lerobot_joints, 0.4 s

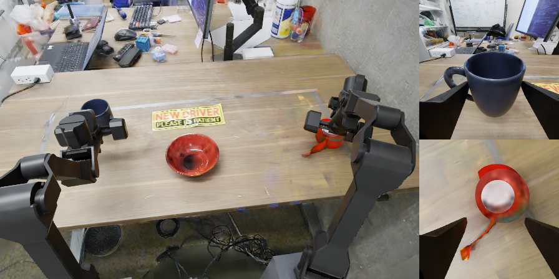R joints -28 110 77 -33 0 1, 395 -457 65, 36 -19 -91, -47 -88 0, 86. L joints 3 105 45 46 1 0, 495 274 133, 97 4 -24, 4 -100 0, 74. Camera -120 15 723, 64 -9 -76, -14 -99 0
{"right_j1.pos": -27.6, "right_j2.pos": 110.1, "right_j3.pos": 77.4, "right_j4.pos": -33.4, "right_j5.pos": 0.5, "right_j6.pos": 0.6, "right_grip.pos": 100, "left_j1.pos": 3.1, "left_j2.pos": 104.7, "left_j3.pos": 44.8, "left_j4.pos": 45.9, "left_j5.pos": 0.7, "left_j6.pos": 0.4, "left_grip.pos": 86}

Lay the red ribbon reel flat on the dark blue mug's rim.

{"right_j1.pos": -27.6, "right_j2.pos": 110.1, "right_j3.pos": 77.4, "right_j4.pos": -33.4, "right_j5.pos": 0.5, "right_j6.pos": 0.6, "right_grip.pos": 100, "left_j1.pos": -0.5, "left_j2.pos": 103.2, "left_j3.pos": 43.9, "left_j4.pos": 45.0, "left_j5.pos": 2.5, "left_j6.pos": 1.1, "left_grip.pos": 39}
